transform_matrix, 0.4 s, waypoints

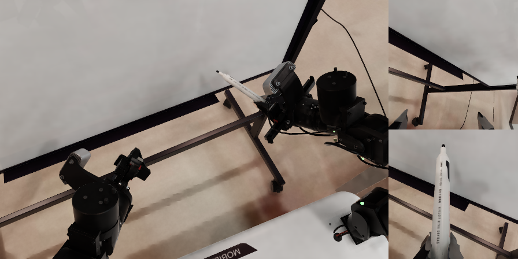R 306 -188 127, 73 44 -52, 51 -86 -1, 14. L 269 121 148, 76 -39 -51, 15 -66 74, 60. Camera 27 72 763, 39 -14 -91, -36 -93 -1
right matrix: 0.453 0.508 0.733 0.306 0.260 -0.862 0.436 -0.188 0.853 -0.007 -0.522 0.127; gripper: 0.014
left matrix: 0.628 0.154 0.763 0.269 0.640 -0.660 -0.394 0.121 0.443 0.735 -0.513 0.148; gripper: 0.060

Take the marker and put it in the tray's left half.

right matrix: 0.418 0.585 0.695 0.298 0.302 -0.811 0.502 -0.139 0.857 0.000 -0.515 0.127; gripper: 0.000
left matrix: 0.647 0.217 0.731 0.274 0.702 -0.543 -0.461 0.096 0.297 0.811 -0.504 0.155; gripper: 0.059
